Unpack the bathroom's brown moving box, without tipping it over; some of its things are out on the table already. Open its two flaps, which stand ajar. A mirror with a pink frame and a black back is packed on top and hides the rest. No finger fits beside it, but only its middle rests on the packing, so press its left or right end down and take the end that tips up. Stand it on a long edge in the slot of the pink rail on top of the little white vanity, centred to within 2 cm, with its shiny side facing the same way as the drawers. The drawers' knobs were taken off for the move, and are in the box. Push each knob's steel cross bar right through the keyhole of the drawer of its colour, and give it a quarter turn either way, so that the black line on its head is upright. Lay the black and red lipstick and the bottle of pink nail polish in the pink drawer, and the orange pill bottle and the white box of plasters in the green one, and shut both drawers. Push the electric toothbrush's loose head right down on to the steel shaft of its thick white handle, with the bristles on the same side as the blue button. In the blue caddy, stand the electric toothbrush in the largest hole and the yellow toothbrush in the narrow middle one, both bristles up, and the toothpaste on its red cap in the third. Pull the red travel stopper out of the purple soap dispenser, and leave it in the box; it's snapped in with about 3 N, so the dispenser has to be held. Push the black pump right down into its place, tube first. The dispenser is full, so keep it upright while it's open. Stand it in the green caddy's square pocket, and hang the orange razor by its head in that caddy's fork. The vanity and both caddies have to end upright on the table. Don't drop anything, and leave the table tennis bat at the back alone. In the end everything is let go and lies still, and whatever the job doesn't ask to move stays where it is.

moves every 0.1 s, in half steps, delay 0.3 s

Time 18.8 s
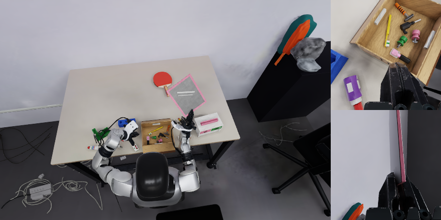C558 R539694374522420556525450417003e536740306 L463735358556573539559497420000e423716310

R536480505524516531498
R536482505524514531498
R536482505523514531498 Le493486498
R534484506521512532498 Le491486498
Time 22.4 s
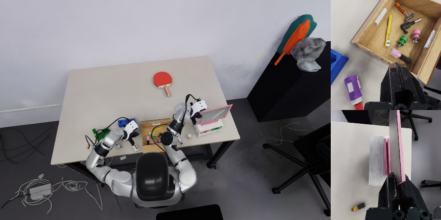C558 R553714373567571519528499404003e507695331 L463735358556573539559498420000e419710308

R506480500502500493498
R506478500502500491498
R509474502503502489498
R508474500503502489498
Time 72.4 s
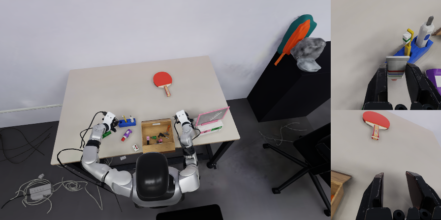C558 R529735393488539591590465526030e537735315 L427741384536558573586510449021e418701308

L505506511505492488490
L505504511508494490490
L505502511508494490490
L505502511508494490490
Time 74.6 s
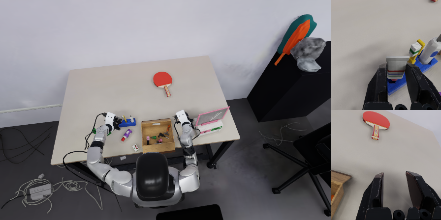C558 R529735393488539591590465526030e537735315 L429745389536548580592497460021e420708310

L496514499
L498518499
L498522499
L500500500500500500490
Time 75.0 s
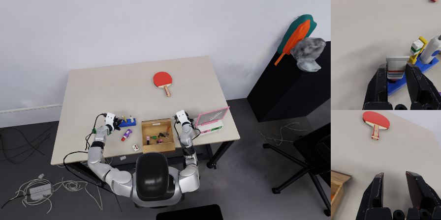C558 R529735393488539591590465526030e537735315 L429746389536547580592497460021e421709311

L500500500
hold
hold
hold
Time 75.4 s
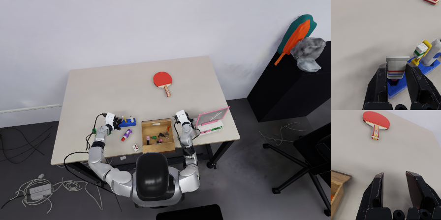C558 R529735393488539591590465526030e537735315 L429746390537546581592497460021e421709311

L499502496497500503490
L499500494495498503490
L499504494495498503490
hold
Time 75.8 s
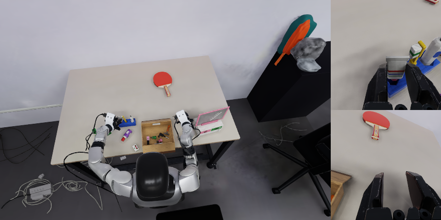C558 R529735393488539591590465526030e537735315 L429746389537546581592497460021e421709311

L500502502
L502504500
L500506500
L502506500
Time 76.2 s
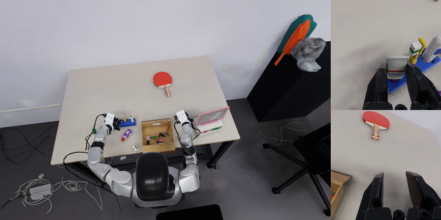C558 R529735393488539591590465526030e537735315 L428746389535548580592497462021e421709310

L500512500
L502516500
L502520500
L501518498
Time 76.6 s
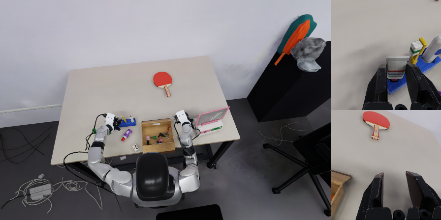C558 R529735393488539591590465526030e537735315 L428747389535548581592497462021e421709311

L501512498
L501510498
L501510498
L501510498
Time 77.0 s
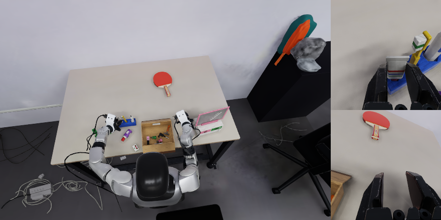C558 R529735393488539591590465526030e537735315 L429749389535548581592497462022e421710311

L501510496
L501510496
L501510496
L501510496
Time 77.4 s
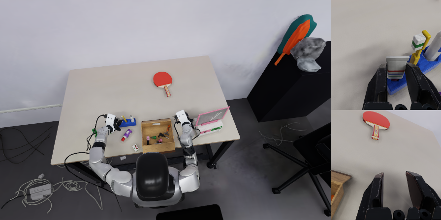C558 R529735393488539591590465526030e537735315 L429749389535547581592497462022e422711311

L500500500500500500490
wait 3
L500500500500500500514
L500500500500500500513
L500500500500500500510
L499494502
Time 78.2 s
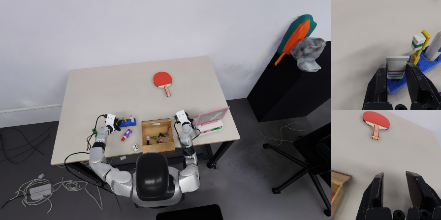C558 R529735393488539591590465526030e537735315 L429749389535547581592498462022e422711311

L497494503
L497494503
L492480486
L486464469
L514456457499500496487
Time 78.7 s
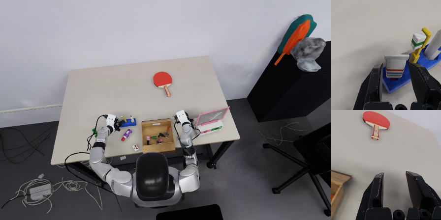C558 R529735393488539591590465526030e537735315 L429750389535548581592497462033e421710310

L553460455494502493487
L554476468494502493493
L565492481494502491500
L574500491494500491500
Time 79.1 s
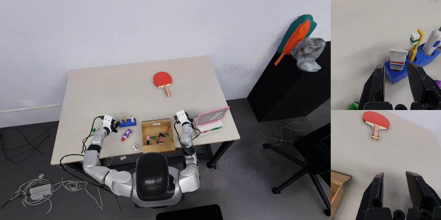C558 R529735393488539591590465526030e537735315 L428743383533548581593498463021e417706305

L579500492494500491500
L581500494492500494500
L583498495494500493500
L581498496494500493500
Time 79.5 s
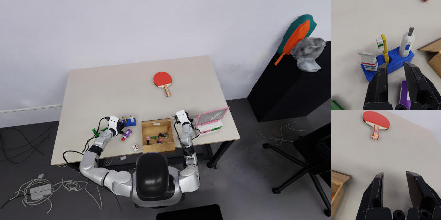C558 R529735393488539591590465526030e537735315 L438743380535550579593494463021e415705303

L581500494494498491500
L583502495494498491500
L579502494494498493500
L577506495494500493500e529536525
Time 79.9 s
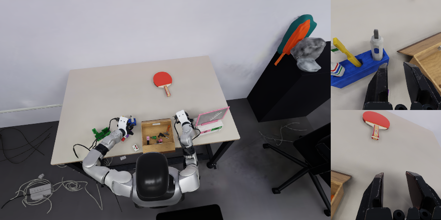C558 R529735393488539591590465526030e537735315 L453744379536553577593489464021e418707307

L579508494494500493500e534540526
L573506496497498495500
L569506497497498497500
L575512493495498495500
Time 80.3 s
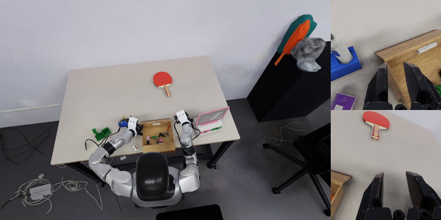C558 R529735393488539591590465526030e537735315 L468747377539555574592482465021e423712312

L573514494494498493500
L569516497495496495500
L570516499495498495500e556536517
L567514497495498495500e555534513
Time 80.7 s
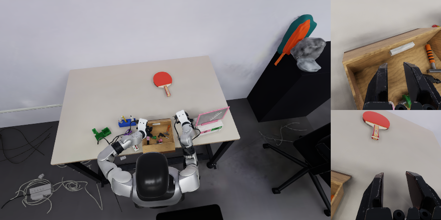C558 R529735393488539591590465526030e537735315 L482750376540557572592479466021e431718316

L538506503
L528506503498498499500
L531508500
L536506497
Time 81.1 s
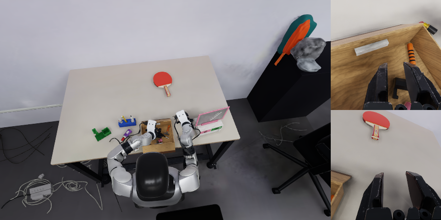C558 R529735393488539591590465526030e537735315 L492753375541559570591475468021e439723319

L531502498500500498500
L527500499
L523500500
L523498500
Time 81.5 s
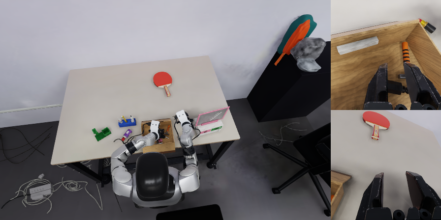C558 R529735393488539591590465526030e537735315 L497755375540560569592474469021e443725320

L521496501501500498500
L523496500e520510499
L520496499e518510497
L512496499
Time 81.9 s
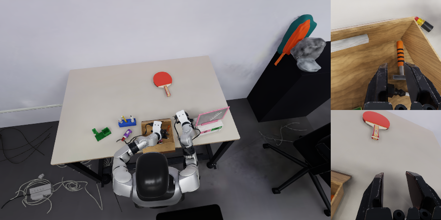C558 R529735393488539591590465526030e537735315 L500757374540561569592473470021e446726320

L506496499
L508496498
L507496496
L507496496
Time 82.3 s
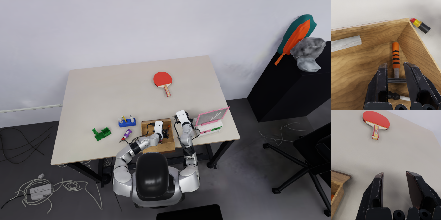C558 R529735393488539591590465526030e537735315 L502757375540560569592473471021e448727320

L507496496
L505498497
L504498499
hold
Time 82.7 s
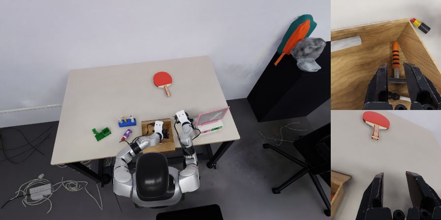C558 R529735393488539591590465526030e537735315 L503756375540560569592473471021e448727320

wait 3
L509510512
L514520521
L509524529
L503522528
L504516524
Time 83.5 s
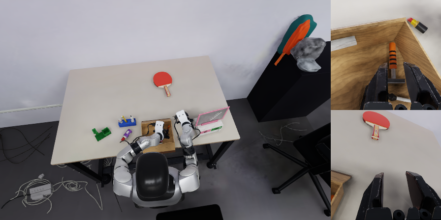C558 R529735393488539591590465526030e537735315 L505758375542560568591471469021e450727321

L503514520
L503512518
L499506513
L499506513
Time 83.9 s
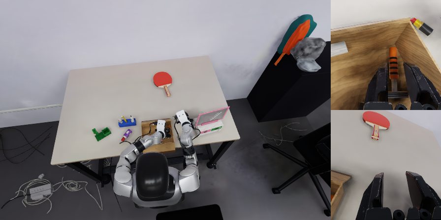C558 R529735393488539591590465526030e537735315 L507761379541560569591472470021e454726322

L503506512
L502508514
L499506511
L496506507
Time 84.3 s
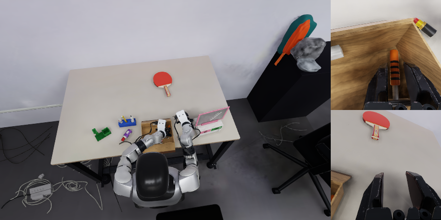C558 R529735393488539591590465526030e537735315 L507762380541560569591472470021e456726322

L496504501499500502494
L496506501499500504494
L498504499
L496504501
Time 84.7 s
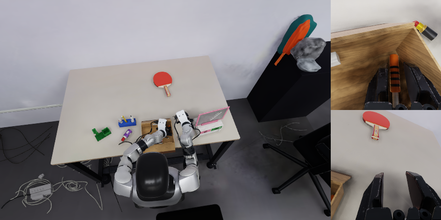C558 R529735393488539591590465526030e537735315 L508763382541559569591471470018e457725323

hold
hold
L498502499498500500485
L498502499498500500485
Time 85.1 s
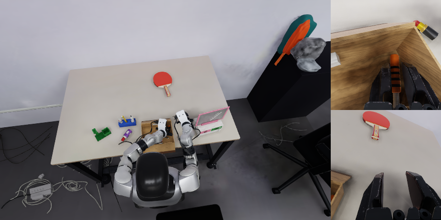C558 R529735393488539591590465526030e537735315 L508763382541560569591472470015e458725323

L500502498500500500490
L500502500500500500490
L500500500500500500490
hold
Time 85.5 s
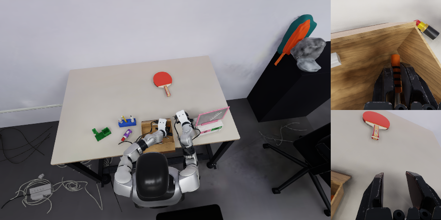C558 R529735393488539591590465526030e537735315 L507763382541560569591473470011e457725323

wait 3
L500454500
L500406500
L489394499501510506490
L480410493499520513490
L461448492498526523490
L456468491499530527490
L452482492499532529490
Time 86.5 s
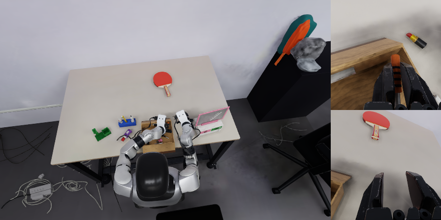C558 R529735393488539591590465526030e537735315 L503749382539563567592479467011e453718326

L450486492498534532490e479464505
L449488495498532532490e483462504
L444484500500530533490
L437484504502528532490
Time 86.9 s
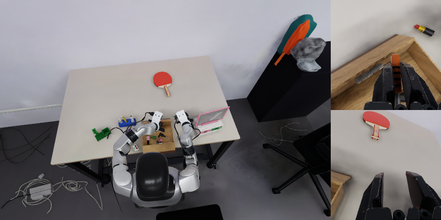C558 R529735393488539591590465526030e537735315 L495746381538570560588493452011e447711328

L440488499500530533490
L440488499500530533490
L442486498500530533490
L440488499500530533490
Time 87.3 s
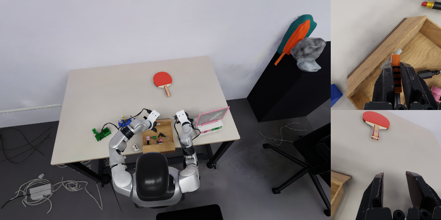C558 R529735393488539591590465526030e537735315 L485744381534579551576509436011e443703329

L438488499501530535490
L436490500501530535490
L436490500501530535490
L433492497499528535490
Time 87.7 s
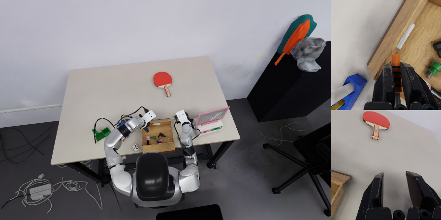C558 R529735393488539591590465526030e537735315 L474742379526586544560521423011e440696328

L433492497499528535490
L430494493497528536490
L428494494497528536490
L425498490495528536490
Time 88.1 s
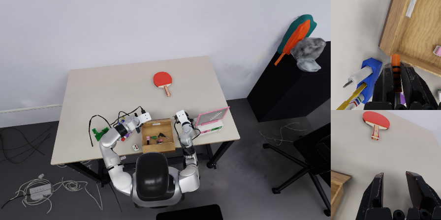C558 R529735393488539591590465526030e537735315 L463742378515592538540529413011e437690326

L423500489493526537490
L422502485491524537490
L419504484492522539490
L446500491496516526490
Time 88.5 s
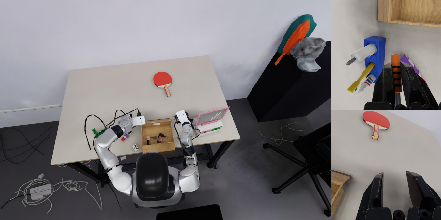C558 R529735393488539591590465526030e537735315 L448742375498595531516531406011e433686323

L448504489494514526490e485504489
L438506485493514529490
L446504489496512524490
L443508486492510525490
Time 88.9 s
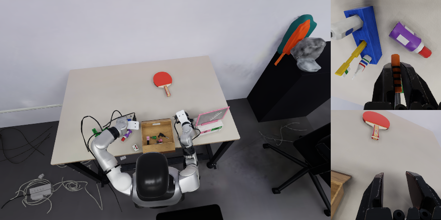C558 R529735393488539591590465526030e537735315 L438744371483595526500526403011e430685321

L435512482491510529490
L439512481490508527490
L436516477490508527490
L431518474489508530490
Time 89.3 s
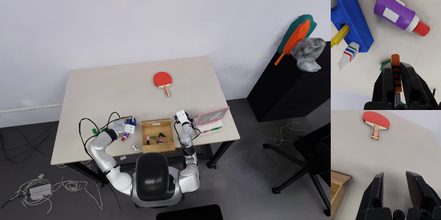C558 R529735393488539591590465526030e537735315 L427746367470593522490520403011e428686319

L435514480490508527490
L437514481490508527490
L440514482490508527490
L440512482492506525490
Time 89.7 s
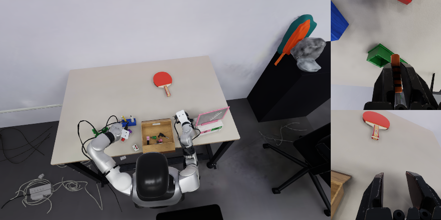C558 R529735393488539591590465526030e537735315 L418750363458589518484512402011e427687318

L454506489495504520490
L459502500498504515490
L463500509499502511490e493518496
L466498513500502508490e493520496
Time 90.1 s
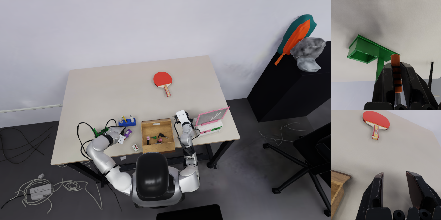C558 R529735393488539591590465526030e537735315 L408753358445583514478502402011e426689318

L473496515502502508490
L477492516502502508490
L476494512500500506490
L476496510500500506490
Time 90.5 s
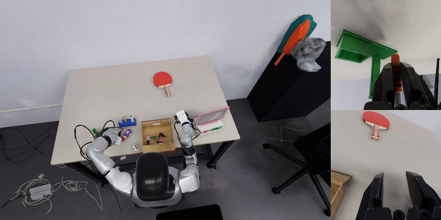C558 R529735393488539591590465526030e537735315 L404754359442580513476499403011e425691317

L475498508500500506490
L479496507501500506490
L485494506
L489494505
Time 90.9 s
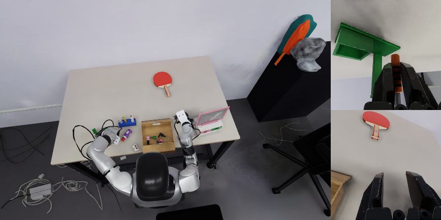C558 R529735393488539591590465526030e537735315 L401755360440579513476497403011e425692318

L490496502
L490496502
L490496502
L492496502
